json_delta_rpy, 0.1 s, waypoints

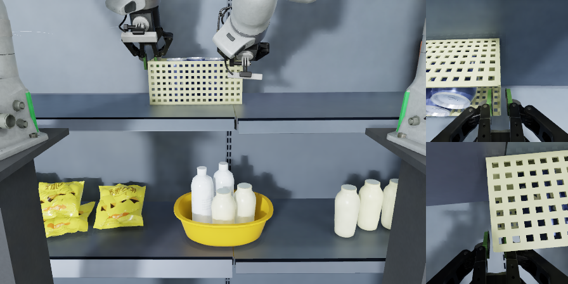R 440 -67 489, 86 4 -50, -3 100 4, 25. L 436 182 484, 43 0 -90, -4 100 -1, 25. Camera -573 -1 565, 96 1 -29, 1 -100 0

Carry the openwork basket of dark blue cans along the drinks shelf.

{"right": {"position": {"x": 0.7, "y": -0.1, "z": 0.7}, "rotation": {"roll": -0.1, "pitch": -0.1, "yaw": 0.1}, "grip": 0.01}, "left": {"position": {"x": -1.1, "y": 0.7, "z": -0.4}, "rotation": {"roll": -0.1, "pitch": 0.4, "yaw": 0.1}, "grip": 0.00}}
